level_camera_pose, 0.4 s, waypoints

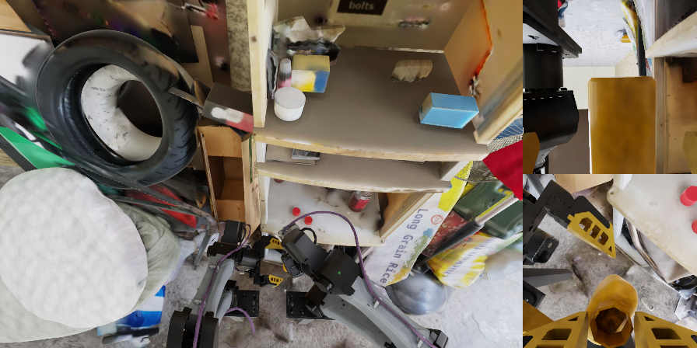R 82 804 230, -25 87 42, 87 2 49, 25. L 45 875 225, 92 39 -5, 6 -1 100, 91. Camera 1482, -1 84 54, 100 1 0
R520701307475587542587502549025 L511719306592539495506499600091

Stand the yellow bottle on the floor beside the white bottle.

R561705314492585552594489531000 L511719306592539495506499600093
